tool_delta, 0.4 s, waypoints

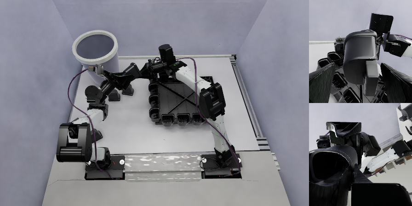R -94 683 544, -96 19 -18, 26 84 -47, 6. L -136 659 535, 62 -27 74, 54 -54 -65, 76. Camera 960, 0 87 49, 100 1 0

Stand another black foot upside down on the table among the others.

R501503500499501501494 L501503503499501501501
